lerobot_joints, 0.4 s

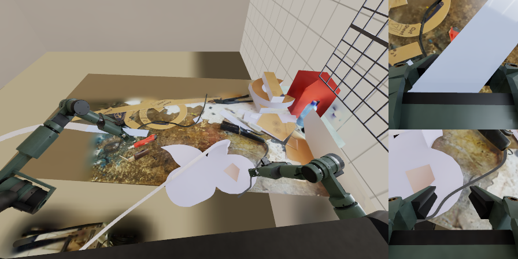R joints 87 -81 -86 -115 16 79 4, 473 -358 75, 51 7 -86, 23 -97 6, 57. L joints 46 80 -72 -64 -47 74 35, 721 276 106, 24 -44 -87, -88 -48 0, 56. Torso joints 668. Base. Head -6 49. Camera 107 -7 821, 66 -7 -75, -10 -99 1
{"right_j1.pos": 87.1, "right_j2.pos": -80.5, "right_j3.pos": -86.2, "right_j4.pos": -115.3, "right_j5.pos": 15.8, "right_j6.pos": 78.9, "right_j7.pos": 4.0, "right_grip.pos": 76, "left_j1.pos": 46.5, "left_j2.pos": 79.5, "left_j3.pos": -72.2, "left_j4.pos": -64.1, "left_j5.pos": -46.8, "left_j6.pos": 74.4, "left_j7.pos": 35.0, "left_grip.pos": 74, "t1.pos": 668.4, "forward.pos": 0.0, "left.pos": 0.0, "turn_left.pos": 0.0, "pan.pos": -5.6, "tilt.pos": 48.7}

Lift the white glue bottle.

{"right_j1.pos": 67.1, "right_j2.pos": -83.2, "right_j3.pos": -83.2, "right_j4.pos": -114.8, "right_j5.pos": 9.5, "right_j6.pos": 47.0, "right_j7.pos": 13.5, "right_grip.pos": 65, "left_j1.pos": 46.5, "left_j2.pos": 79.5, "left_j3.pos": -72.2, "left_j4.pos": -64.1, "left_j5.pos": -46.8, "left_j6.pos": 74.4, "left_j7.pos": 35.0, "left_grip.pos": 76, "t1.pos": 668.4, "forward.pos": 0.0, "left.pos": 0.0, "turn_left.pos": -0.1, "pan.pos": -5.6, "tilt.pos": 48.7}
